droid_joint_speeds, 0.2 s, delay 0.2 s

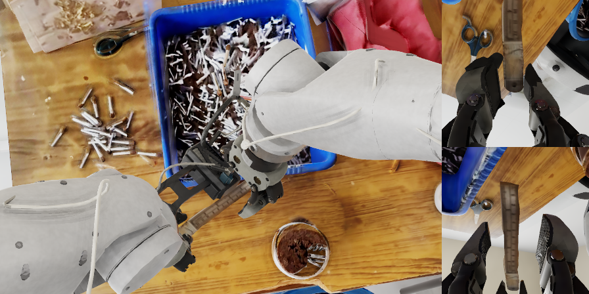R joints 36 -89 -59 -83 156 45 6, 388 -13 127, -19 27 -94, -83 -56 0, 49. L joints -50 -68 51 -121 -35 11 -33, 327 85 176, 11 -16 -98, -83 -56 0, 20. Camera 190 45 962, 31 -5 -95, -15 -99 0

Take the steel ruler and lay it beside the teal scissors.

[0.09, 0.08, -0.01, 0.00, -0.20, 0.13, 0.11, 0.59, 0.00, 0.00, 0.00, 0.00, 0.00, 0.00, 0.00, 1.00]
